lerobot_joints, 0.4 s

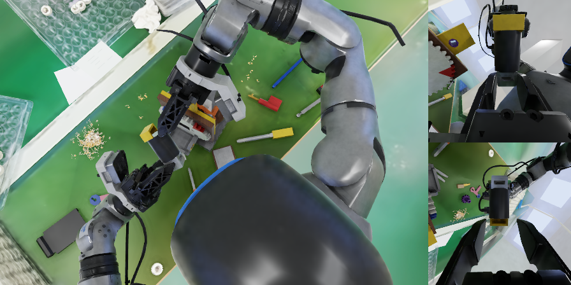R joints -70 -58 38 9 -22 -79 30, 234 -21 264, -11 81 -57, -38 50 78, 45. L joints -33 47 -41 9 -90 38 -73, 192 16 216, -12 -88 47, -40 47 79, 26. Camera 91 14 765, 14 -13 -98, -69 -72 0
{"right_j1.pos": -69.7, "right_j2.pos": -57.6, "right_j3.pos": 37.9, "right_j4.pos": 9.5, "right_j5.pos": -21.8, "right_j6.pos": -79.1, "right_j7.pos": 30.4, "right_grip.pos": 55, "left_j1.pos": -33.2, "left_j2.pos": 47.4, "left_j3.pos": -40.8, "left_j4.pos": 8.9, "left_j5.pos": -90.3, "left_j6.pos": 37.6, "left_j7.pos": -72.6, "left_grip.pos": 32}

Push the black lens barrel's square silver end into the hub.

{"right_j1.pos": -69.7, "right_j2.pos": -57.6, "right_j3.pos": 37.9, "right_j4.pos": 9.5, "right_j5.pos": -21.8, "right_j6.pos": -79.1, "right_j7.pos": 30.4, "right_grip.pos": 55, "left_j1.pos": -34.5, "left_j2.pos": 46.5, "left_j3.pos": -40.9, "left_j4.pos": 9.2, "left_j5.pos": -90.6, "left_j6.pos": 38.0, "left_j7.pos": -72.6, "left_grip.pos": 0}
